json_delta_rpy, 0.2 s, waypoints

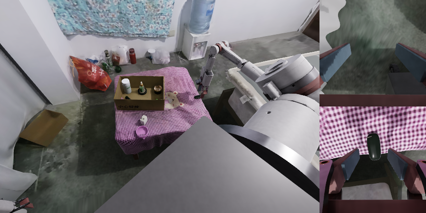R 425 -699 43, 0 0 -100, 81 -59 0, 54. L 536 386 -43, 2 -2 -100, -1 -100 2, 78. Base. Head -42 51. Camera 99 -38 781, 45 -41 -79, -67 -74 0

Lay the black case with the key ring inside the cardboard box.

{"right": {"position": {"x": 2.6, "y": 3.3, "z": -7.7}, "grip": 0.70}, "left": {"position": {"x": 0.1, "y": -0.1, "z": 0.0}, "rotation": {"roll": 0.0, "pitch": 0.0, "yaw": 0.1}}, "head": {"pan": 0.1, "tilt": -0.1}}
